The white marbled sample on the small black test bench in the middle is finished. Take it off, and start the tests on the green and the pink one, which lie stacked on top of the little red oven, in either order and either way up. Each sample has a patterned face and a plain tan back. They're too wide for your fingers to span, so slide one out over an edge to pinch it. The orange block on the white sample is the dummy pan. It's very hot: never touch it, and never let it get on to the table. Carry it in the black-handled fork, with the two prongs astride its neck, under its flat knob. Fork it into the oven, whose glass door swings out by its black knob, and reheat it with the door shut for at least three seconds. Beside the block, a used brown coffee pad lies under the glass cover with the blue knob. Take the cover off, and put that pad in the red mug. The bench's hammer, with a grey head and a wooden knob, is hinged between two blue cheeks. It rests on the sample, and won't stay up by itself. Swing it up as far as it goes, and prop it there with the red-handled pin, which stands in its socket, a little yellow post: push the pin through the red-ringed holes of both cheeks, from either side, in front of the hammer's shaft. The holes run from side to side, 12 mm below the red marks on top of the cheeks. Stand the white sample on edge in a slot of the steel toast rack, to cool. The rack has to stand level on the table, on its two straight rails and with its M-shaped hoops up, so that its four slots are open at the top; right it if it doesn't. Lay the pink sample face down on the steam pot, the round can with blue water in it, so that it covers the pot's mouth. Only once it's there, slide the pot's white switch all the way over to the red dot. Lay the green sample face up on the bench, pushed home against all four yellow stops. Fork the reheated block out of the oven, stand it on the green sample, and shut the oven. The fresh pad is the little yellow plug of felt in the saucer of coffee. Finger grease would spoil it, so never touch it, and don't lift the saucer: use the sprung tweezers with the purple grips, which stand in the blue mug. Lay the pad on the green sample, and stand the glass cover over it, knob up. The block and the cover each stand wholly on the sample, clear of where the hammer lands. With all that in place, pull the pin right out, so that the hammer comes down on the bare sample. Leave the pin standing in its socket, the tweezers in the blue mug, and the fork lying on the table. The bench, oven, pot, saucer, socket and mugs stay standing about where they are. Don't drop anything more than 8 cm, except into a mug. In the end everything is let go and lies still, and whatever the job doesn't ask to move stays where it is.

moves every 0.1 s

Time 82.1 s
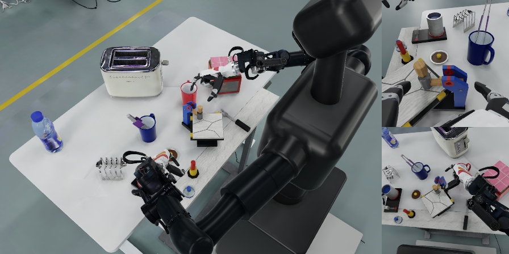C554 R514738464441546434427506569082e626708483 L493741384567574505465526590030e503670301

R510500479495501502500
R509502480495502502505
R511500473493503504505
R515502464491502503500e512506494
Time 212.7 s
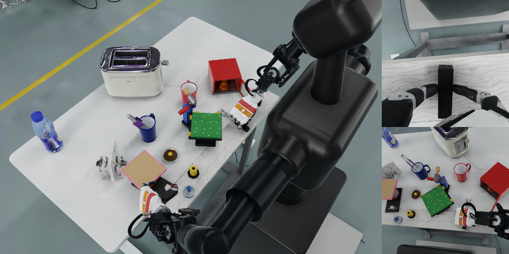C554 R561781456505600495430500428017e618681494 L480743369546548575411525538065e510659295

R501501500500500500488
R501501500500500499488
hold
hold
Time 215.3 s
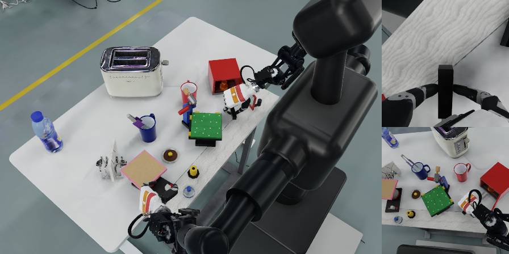C554 R550773467497600491401496485017e624682495 L480743369546548575411525538065e510659295

hold
hold
R498500512
R497500523
R496499530
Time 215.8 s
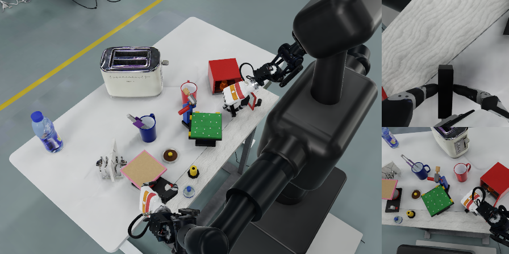C554 R550774473497599490401496485017e624681495 L480743369546548575411525538065e510659295

R495498528
R495499524
R496499520
R497498517
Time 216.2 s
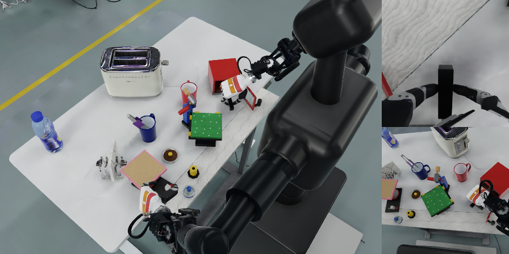C554 R549774481497600491401496485017e625680495 L480743369546548575411525538065e510659295

R497498517
R497494514
R497489510
R498484502
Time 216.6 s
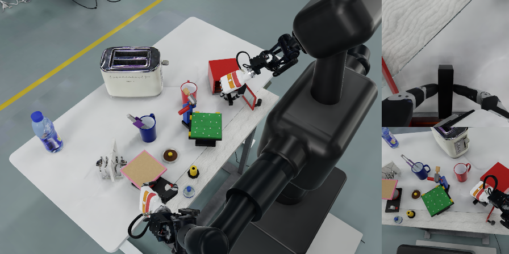C554 R548771486497600491401496486017e625678495 L480743369546548575411525538065e510659295

R500482496
R501488483
R503495473
R504498465
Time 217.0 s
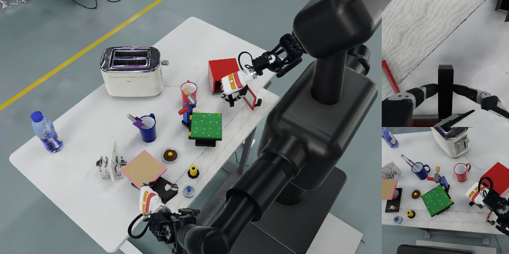C554 R549767478496600491401495486017e627675496 L480743369546548575411525538065e510659295

R506500465
R506490466499494500490
R506481469499490499490
R502475478500486500490
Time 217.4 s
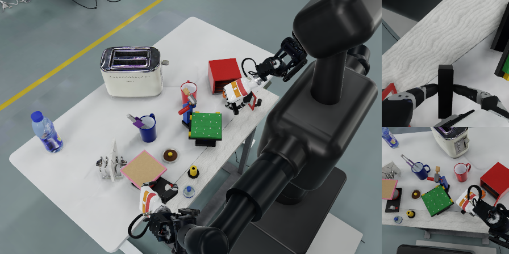C554 R551762465498599490403496476017e627674496 L480743369546548575411525538065e510659295

R501474482500482501490
R501475485501481501490
R501477485501482500490
R501479485501482500490
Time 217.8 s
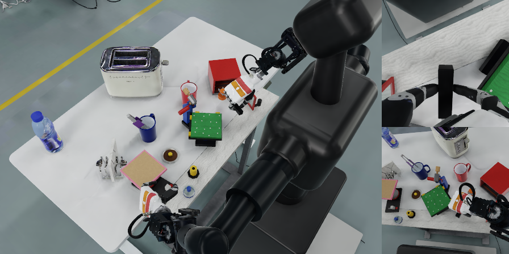C554 R552753457501599489413496451017e627667496 L480743369546548575411525538065e510659295

R501480485501482501490
R501482485500482501490
R500483485500481501490
R499484485501482501490
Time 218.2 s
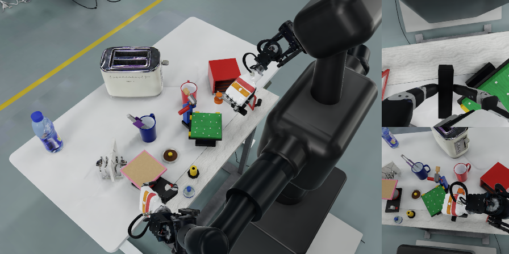C554 R554746450504599490430495429017e625663495 L480743369546548575411525538065e510659295

R500485484501482501490
R500486484500481501490
R500487485500481501490
R500491485501482501490
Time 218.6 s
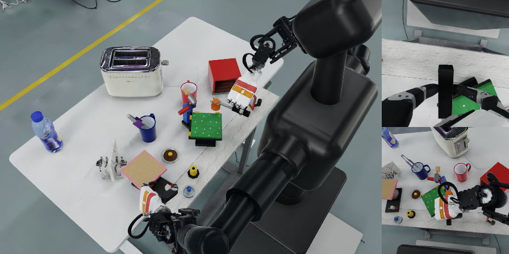C554 R554741443506599491452495413017e620661495 L480743369546548575411525538065e510659295

R500494486501484501490
R499496490500489500490
R499501495500494500490
R499506497500497501490
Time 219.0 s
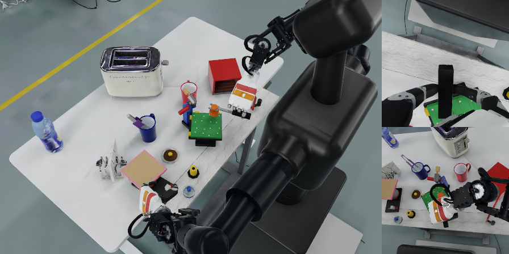C554 R554740440506599492465495407017e615661494 L480743369546548575411525538065e510659295

R500507498500498500490
R501508498500498500490e490496498
R500507498500497500490e490495497
R499506499
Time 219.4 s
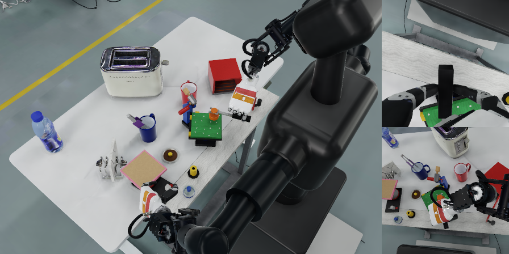C554 R555743439507599492468495406017e612661494 L480743369546548575411525538065e510659295

R500505499500498500490
R500503499
hold
hold
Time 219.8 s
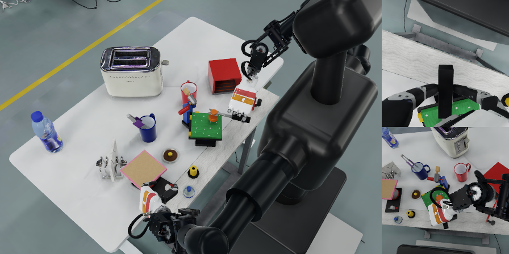C554 R554744439507599493469495405017e611661494 L480743369546548575411525538065e510659295

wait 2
R501507499
R501515498
R500517498
R500515499
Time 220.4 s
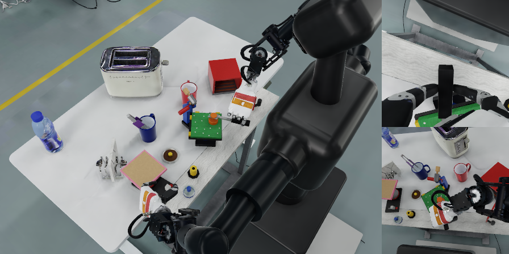C554 R554750438507599492469495405017e610664494 L480743369546548575411525538065e510659295

R507511498
R514507495
R524502491e511493502
R530500490e515491502
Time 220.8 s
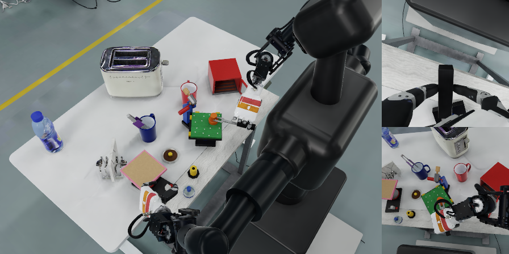C554 R562752435507599492469495405017e613664494 L480743369546548575411525538065e510659295

R524481495500502501490
R516463501500504501490
R501478517501510501490
R492500529501516501490
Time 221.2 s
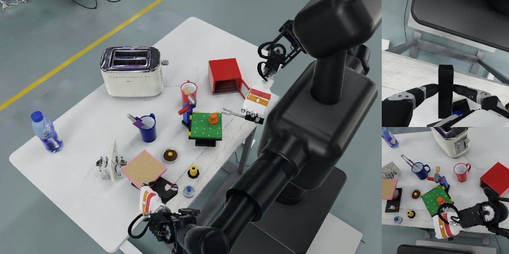C554 R566744438505600492460495409017e622658495 L480743369546548575411525538065e510659295

R494506523501513500490
R497514517500509499490
R495524518500510500490
R495530521500512500490
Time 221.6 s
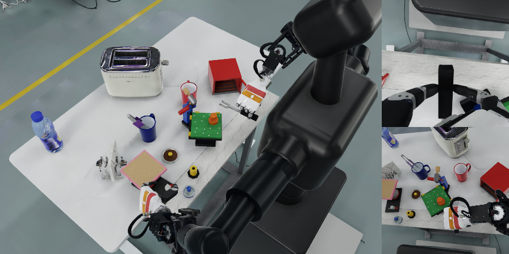C554 R563751447503600492445495417017e625661495 L480743369546548575411525538065e510659295

R498519512499508499490
R499520510500506499490
R497527512500507500490
R498534514500508499490
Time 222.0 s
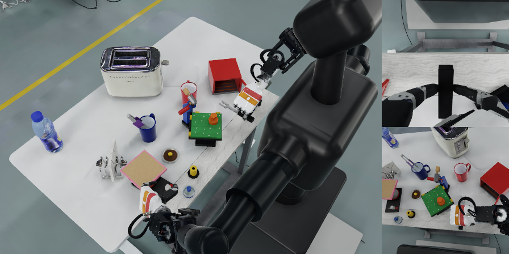C554 R562761452503600491436495423017e623667496 L480743369546548575411525538065e510659295

R499523509500505499490
R500521505500503500490
R499523504500503501490
R501524503
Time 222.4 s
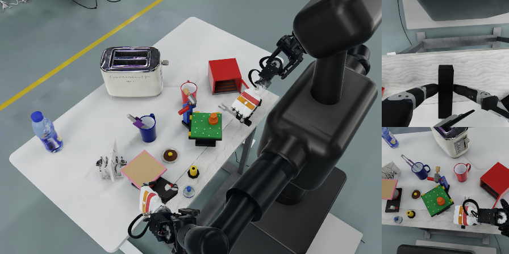C554 R562771455502600491433495426017e621673496 L480743369546548575411525538065e510659295

R500519502500502499490
R500515502
R500509501
R500508501
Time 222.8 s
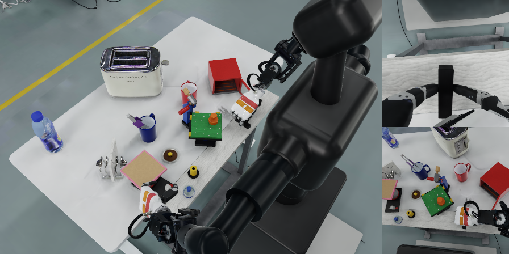C554 R562776456503600491432495427017e619677495 L480743369546548575411525538065e510659295

R500508500
R500508500
R500507500
R500507500
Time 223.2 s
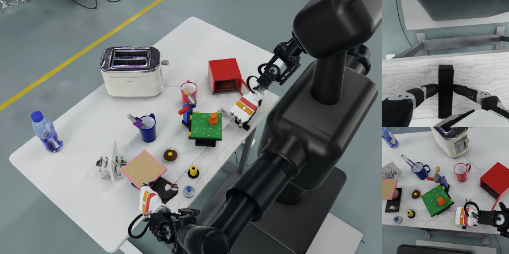C554 R561779456503600491432495427017e618679495 L480743369546548575411525538065e510659295

R500508500
R500505500
R501502500500500500522
R500501501500500501522
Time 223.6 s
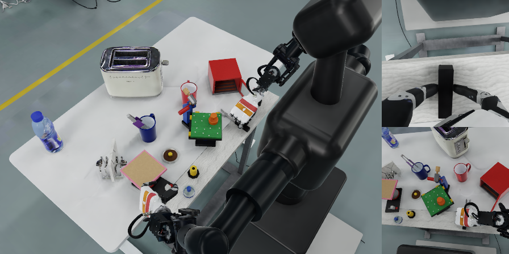C554 R561780456503600491432495427022e618681494 L480743369546548575411525538065e510659295

R500501501500500500511
Re496497500
hold
R499499501
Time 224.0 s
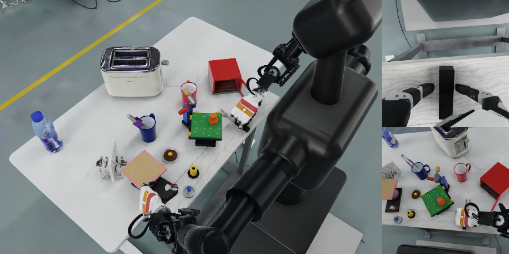C554 R562781455503599491432495427027e617680495 L480743369546548575411525538065e510659295

R499499501
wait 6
R500482501
R500464501500501501500
R506463509497508503514
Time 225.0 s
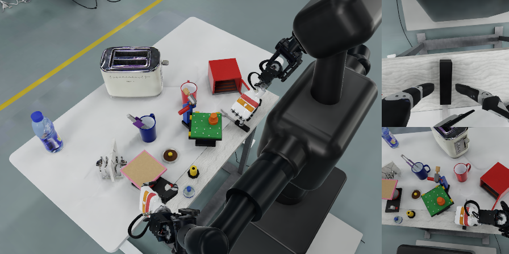C554 R562772456502599489430494429029e621674495 L480743369546548575411525538065e510659295

R513469515494514503514
R518478519494517503524
R518483519494517504520
R520488519493517503524
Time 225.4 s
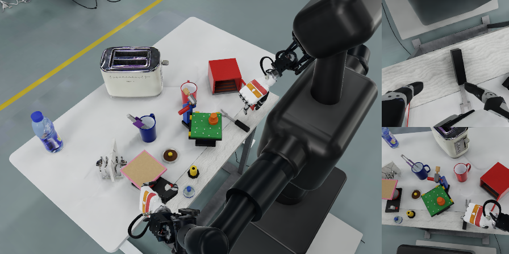C554 R568762464492598481416483448057e636667495 L480743369546548575411525538065e510659295

R520490518493517503518
R520492518493517503520
R520493518493517503514
R520495518493517503509e528499490
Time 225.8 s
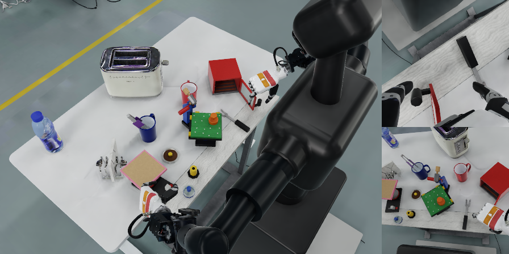C554 R575758471481595474407474473077e647665492 L480743369546548575411525538065e510659295

R520496517493517503505e526500490
R521499517493517503500
R521500518493516503500
R521504518493516502500
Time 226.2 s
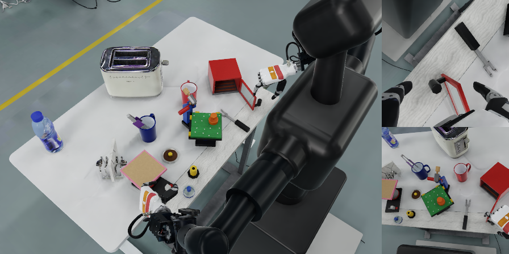C554 R582756479469590471406467499078e656666487 L480743369546548575411525538065e510659295

R523508517493517502500
R517522509495512501500
R512535504497507500500
R492525493499503499500
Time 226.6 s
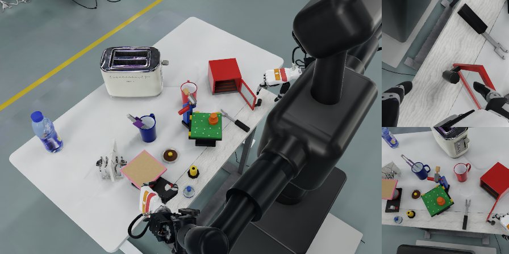C554 R586765483463588471407466514078e663676483 L480743369546548575411525538065e510659295

R475510488502502499500
R474500489
R473499493504501500500e499516497
R467499496507502499500e498521497
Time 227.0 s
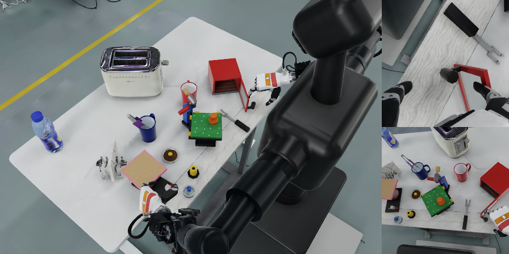C554 R575766480464591478407466514078e662682483 L480743369546548575411525538066e510659295

R473498495504502500500
R473499500504502500500
R467499506506502500500
R472497505505501501500
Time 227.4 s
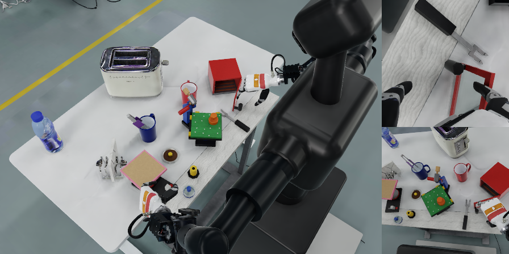C554 R564766480464592485407466515078e658690483 L480743369546548575411525538066e510659295

R474498510505501500500
R472500518507502499500
R475498515506502500500
R480498517505502500500
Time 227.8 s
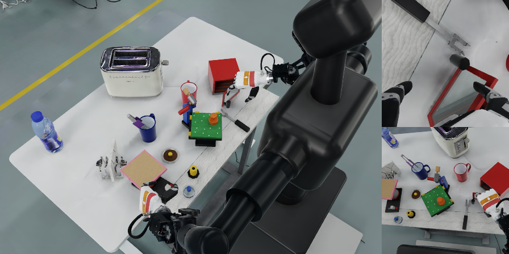C554 R554766486465593493407466515078e652695484 L480743369546548575411525538066e510659295

R482499521505502500500
R484499521505502500500
R490499513503501500500
R493499511503500500500
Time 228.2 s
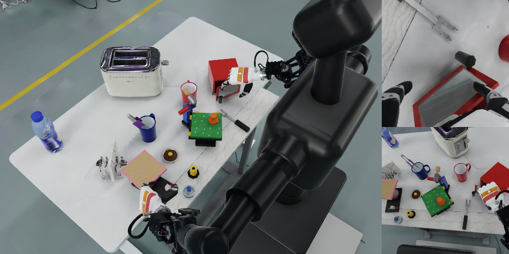C554 R549766493465594499407466515078e648697485 L480743369546548575411525538066e510659295

R494500512503500500500
R495500512502501500500
R496500510502501499500
R497499508
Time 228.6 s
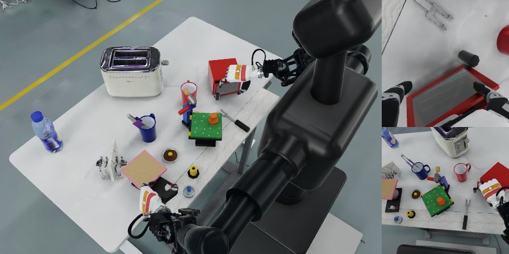C554 R547766497466594502407466515078e646697486 L480743369546548575411525538066e510659295

R497499507
R497500508502500500500
R497500508
R498500506
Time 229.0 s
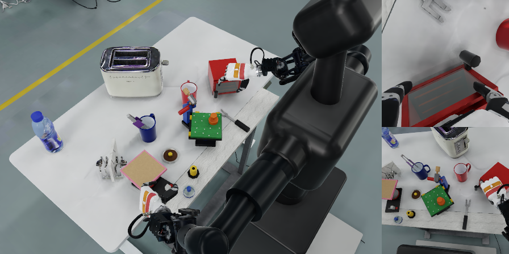C554 R546766499466594504407466514078e645697486 L480743369546548575411525538066e510659295

R499500503
hold
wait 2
R501484496498502501500 L491488504495503506500
R503468492496503502500 L481477508491506512500
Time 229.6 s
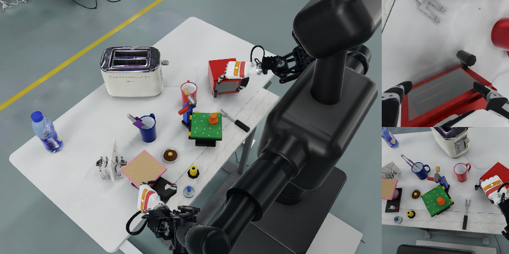C554 R546761499465594502408465517078e647695487 L478741369546554571411523540066e511658295

R506468497491504503500 L477474511491508515496
R509476504486506503500 L478481511490508515500
R510478507484507504500 L480486514490508515494
R510478506484507505500 L482488517491508515495
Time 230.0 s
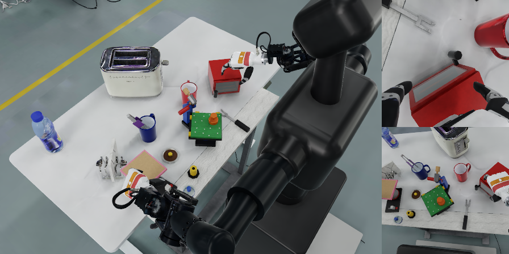C554 R549750500458590486412464532078e652688487 L469734374538574555413509548064e511656295

R510478507485507504500 L485491520491508514494
R510478507485507504500 L487492522491508513500
R509478506485507504500 L489493524491508513494
R510479506484507504500 L489494526492508514495
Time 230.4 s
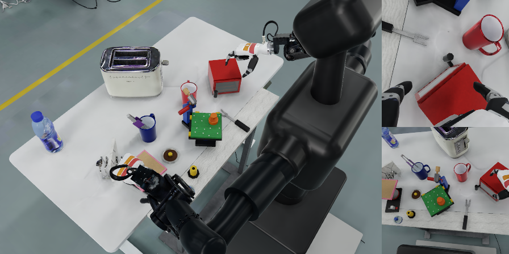C554 R552740503450581471419468550078e657681486 L463731381526588539417500556055e507661297

R510479506484507504500 L491495528492509514495
R510479507485507504500 L492496529491509514500
R506489503492504502500 L492496531491508514500
R503499500 L493496533492508514500
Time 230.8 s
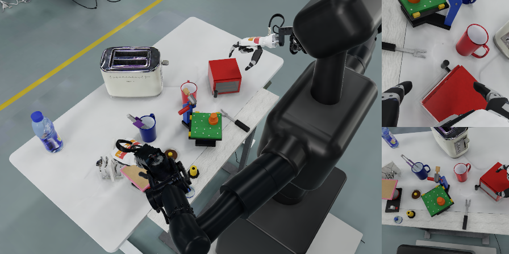C554 R554733505443573463425473561078e660676485 L458730391510597523425492566051e501669303

R502502498 L495497536492509514500
R501502499 L497500536491509513500
R501502499 L499500538491509513500
R501501499 L499500539491509514500
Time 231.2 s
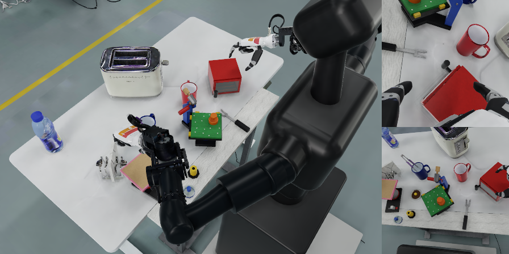C554 R554733505443573463425473561078e660676485 L456731404491599507436488576051e494676315

R501501499 L501501542491509514500
R501502499 L502502543491509513500
R501501499 L504500529496506507500e495516525
R501501499 L504500528496505507500e497517524
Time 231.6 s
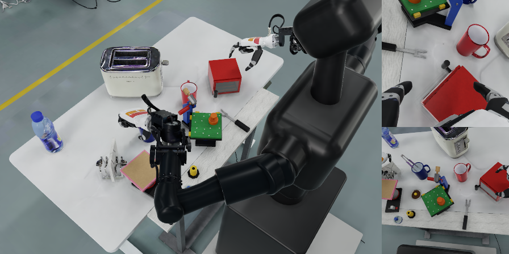C554 R554733505443573463425473561078e660676485 L455731417475597499446487583051e490682328

R501502499 L503510529491506510500
R501502499 L506507528494506508500
R501501499 L505503530496505508500
R501501499 L504507533493506510500
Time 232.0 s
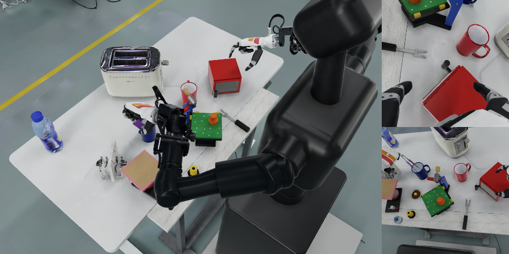C554 R554733505443573463425473561078e660676485 L456735427461592490453489588051e489686340

R501502499 L507506532494506508500e505518531
R501502499 L507507532495506508500e508521529
R501501499 L509519527494505507500
R501501499 L510517526495504506500
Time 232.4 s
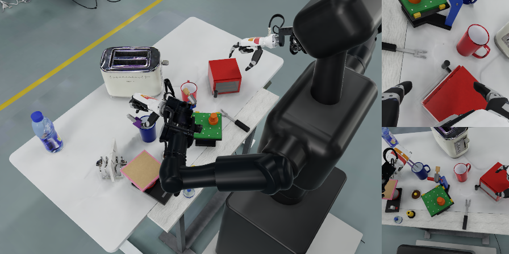C554 R554733505443573462425473561078e660676485 L458739439449585486461492592051e491692351

R501502499 L506509523496503505500
R501502499 L501509514498502503500
R501501499 L498509506
L496509501
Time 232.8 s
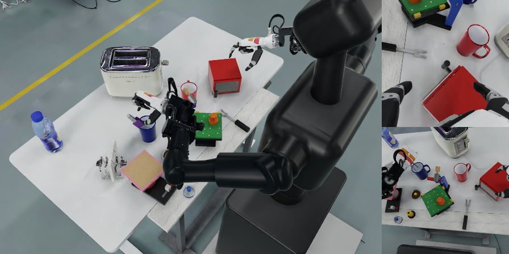C554 R554733504443573462425473561078e660676485 L458742443446583485463492593051e493694357

R501502499 L497509501499501500500
R501502500 L497508501
R501502500 L497506501
L498506501
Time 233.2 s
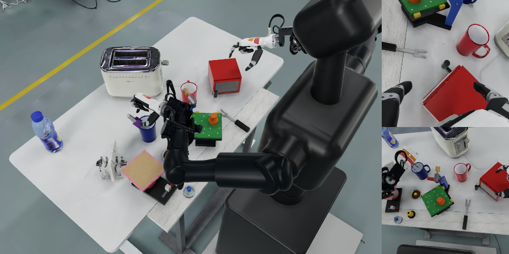C554 R554733505443573463425473561079e660676485 L456745443445582485464493593051e494694358

L498506501500501501500
L498506501
L499504500
hold
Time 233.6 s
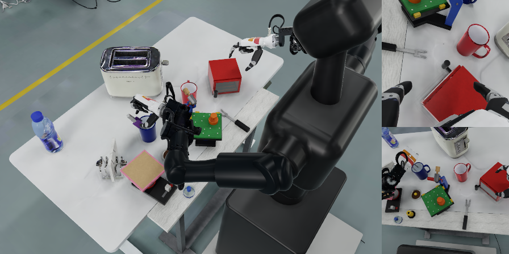C554 R555733505443573463425473561079e660676485 L455747443445582485465493593051e494695358

hold
hold
L498505500
L495508499
L495509498
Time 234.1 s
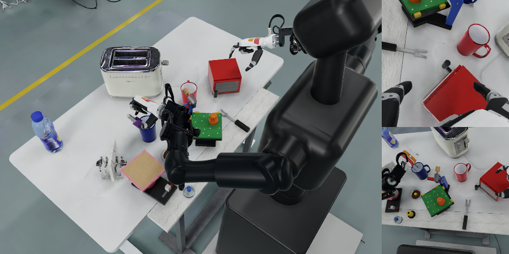C554 R555734505443573462425473561079e660676485 L454749443444582486465493593051e494696358

L497505499
L498505499
L497505499
L497506499e500496504
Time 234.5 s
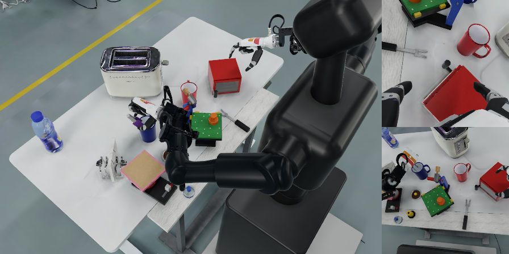C554 R555734505443573462425473561079e660676485 L453752443445582485465493593051e494696358

L497505499e499496504
L495500501
L496501501
L499501500500500500468
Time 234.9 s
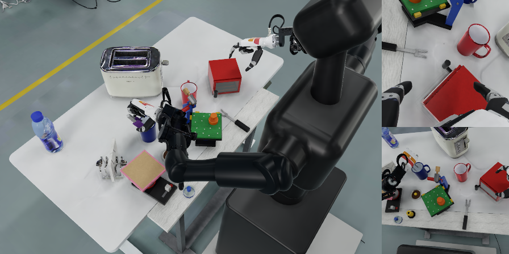C554 R555734505443573462425473561079e660676485 L452753443445582485465493593039e494695359

L500500500499500500468
L500500500499500500491
hold
hold
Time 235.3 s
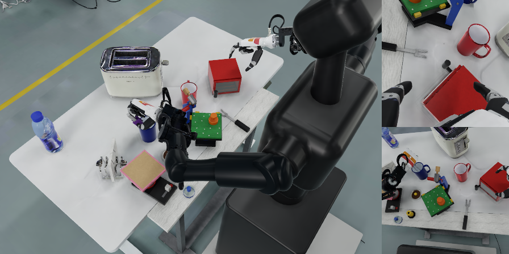C554 R555734505443573462425473561079e660676485 L452753443445582485465494593017e494695359

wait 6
L499489499
L497478499
L495461499
L495453498
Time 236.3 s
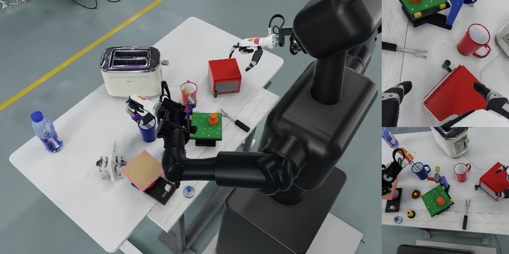C554 R555734505443573462425473561079e660676485 L452743442445582484465495594017e492690357

L494448499
L494448498
L496467499
L497487500
